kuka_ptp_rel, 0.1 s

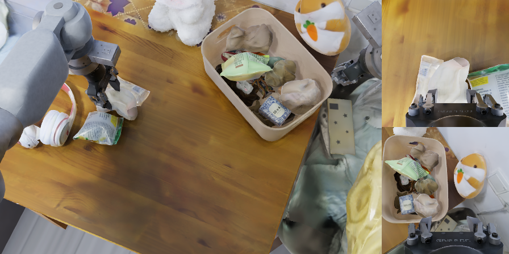R joints -109 -65 42 88 113 -27 -14, 620 -301 293, 42 4 -91, 59 -77 24, 64. L joints -5 -68 61 -32 -8 -4 75, 626 197 39, -7 -20 -98, -97 24 2, 49. Camera 148 -17 1156, 35 2 -94, 5 -100 0

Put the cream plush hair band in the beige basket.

R: GRIP(64.4)
L: PTP_REL {A1 -0.77, A2 0.80, A3 -0.06, A4 -1.92, A5 -0.16, A6 1.26, A7 0.70}
L: GRIP(6.7)
